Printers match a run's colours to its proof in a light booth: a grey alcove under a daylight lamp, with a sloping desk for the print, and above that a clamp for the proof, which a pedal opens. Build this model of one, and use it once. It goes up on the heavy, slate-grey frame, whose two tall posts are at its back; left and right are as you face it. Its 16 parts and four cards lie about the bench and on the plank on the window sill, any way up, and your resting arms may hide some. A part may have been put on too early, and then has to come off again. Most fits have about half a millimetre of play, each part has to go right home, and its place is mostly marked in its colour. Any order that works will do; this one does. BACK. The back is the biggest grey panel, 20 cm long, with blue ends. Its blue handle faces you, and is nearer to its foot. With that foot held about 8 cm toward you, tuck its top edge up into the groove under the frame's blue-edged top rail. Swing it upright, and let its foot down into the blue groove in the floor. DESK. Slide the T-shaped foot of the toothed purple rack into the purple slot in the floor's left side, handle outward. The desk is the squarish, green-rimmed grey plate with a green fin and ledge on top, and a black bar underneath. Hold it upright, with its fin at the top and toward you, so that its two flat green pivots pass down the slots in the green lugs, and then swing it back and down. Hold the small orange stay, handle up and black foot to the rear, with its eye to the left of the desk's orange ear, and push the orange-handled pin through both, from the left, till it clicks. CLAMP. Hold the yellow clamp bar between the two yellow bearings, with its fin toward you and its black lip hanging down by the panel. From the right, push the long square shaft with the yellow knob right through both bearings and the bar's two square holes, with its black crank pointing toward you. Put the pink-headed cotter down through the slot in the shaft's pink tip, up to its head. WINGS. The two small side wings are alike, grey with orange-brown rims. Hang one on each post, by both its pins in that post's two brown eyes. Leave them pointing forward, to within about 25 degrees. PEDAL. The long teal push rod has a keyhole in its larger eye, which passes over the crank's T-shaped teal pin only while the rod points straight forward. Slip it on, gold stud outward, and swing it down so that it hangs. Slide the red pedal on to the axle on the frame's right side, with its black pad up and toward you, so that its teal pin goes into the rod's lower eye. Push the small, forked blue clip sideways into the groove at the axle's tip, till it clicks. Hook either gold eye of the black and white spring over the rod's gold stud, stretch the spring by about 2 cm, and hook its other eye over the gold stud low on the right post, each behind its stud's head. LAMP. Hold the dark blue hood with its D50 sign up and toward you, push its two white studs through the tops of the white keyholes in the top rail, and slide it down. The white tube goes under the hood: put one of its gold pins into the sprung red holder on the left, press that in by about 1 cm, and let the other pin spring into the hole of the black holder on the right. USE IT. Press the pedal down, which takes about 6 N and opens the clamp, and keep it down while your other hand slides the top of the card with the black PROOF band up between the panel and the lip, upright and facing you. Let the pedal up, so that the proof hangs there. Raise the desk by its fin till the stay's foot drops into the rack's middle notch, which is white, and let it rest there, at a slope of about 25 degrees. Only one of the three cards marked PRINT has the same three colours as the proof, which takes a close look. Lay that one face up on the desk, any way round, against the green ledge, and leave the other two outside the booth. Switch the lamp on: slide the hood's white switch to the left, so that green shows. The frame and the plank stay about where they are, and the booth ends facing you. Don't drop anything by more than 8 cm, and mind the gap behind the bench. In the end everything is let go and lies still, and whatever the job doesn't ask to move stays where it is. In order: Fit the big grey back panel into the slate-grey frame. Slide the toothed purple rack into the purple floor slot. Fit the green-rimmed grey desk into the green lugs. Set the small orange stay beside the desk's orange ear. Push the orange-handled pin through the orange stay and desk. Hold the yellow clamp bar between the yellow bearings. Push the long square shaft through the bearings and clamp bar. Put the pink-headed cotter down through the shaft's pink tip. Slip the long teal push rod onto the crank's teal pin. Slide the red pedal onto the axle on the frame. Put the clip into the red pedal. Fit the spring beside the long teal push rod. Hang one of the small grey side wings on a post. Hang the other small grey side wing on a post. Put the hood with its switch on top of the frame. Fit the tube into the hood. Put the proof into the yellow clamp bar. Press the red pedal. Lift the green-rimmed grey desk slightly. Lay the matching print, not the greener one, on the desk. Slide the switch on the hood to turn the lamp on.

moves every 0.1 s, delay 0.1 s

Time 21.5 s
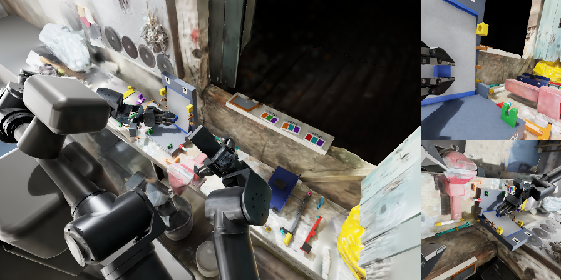C551 R499647358464561571568464564107e508634240 L461684432599513498487598486020e332636419

L503499504503500498490
L503500504503500498490
L503499504503500498490
L503499504503500498490
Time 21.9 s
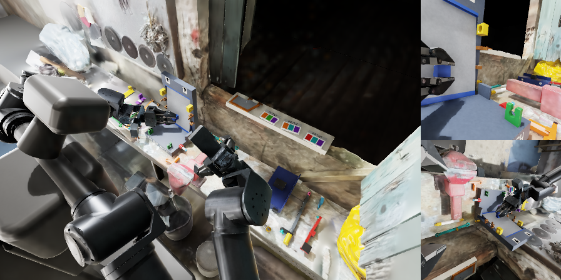C551 R499647358464561571568464564107e508634240 L461684433599510498490599489020e333637420

L502499503
L502499503502499498490
L503499504502499498490
L503500504502500498490
